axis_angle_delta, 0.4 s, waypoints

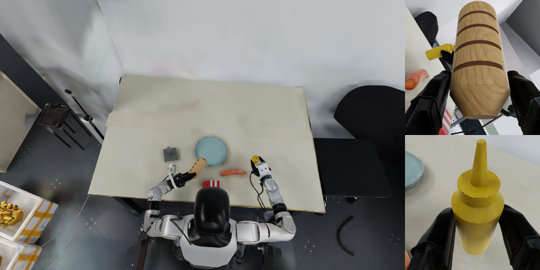R 365 -224 94, 91 35 -22, 40 -88 26, 38. L 260 83 134, 41 -86 31, -53 5 85, 48. Camera -95 42 1193, 47 1 -88, 7 -100 2

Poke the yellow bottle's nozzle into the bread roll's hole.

right position: 0.5 3.7 2.2; rotation: -0.60 -0.80 0.00 20.1; gripper: 3.5
left position: 1.7 -2.1 -1.1; rotation: 0.74 0.56 -0.37 4.1; gripper: 4.6
